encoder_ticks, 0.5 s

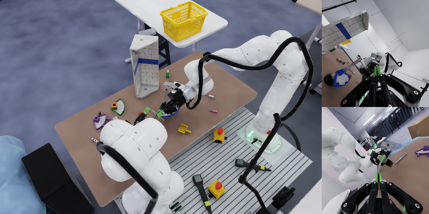R joints 12 2 35 -136 119 125 -108, 314 151 205, -4 99 -11, 84 -2 -54, 6. L joints -13 -5 24 -166 -101 72 94, 355 194 236, 22 -89 40, -45 27 85, 5. Camera -274 578 1171, 50 -38 -78, -60 -80 0
2189,2068,2452,501,3404,3475,821,6,1896,1986,2315,162,896,2869,3115,5

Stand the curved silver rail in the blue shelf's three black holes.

2191,2068,2450,501,3404,3475,821,0,1895,1986,2314,161,895,2869,3116,18
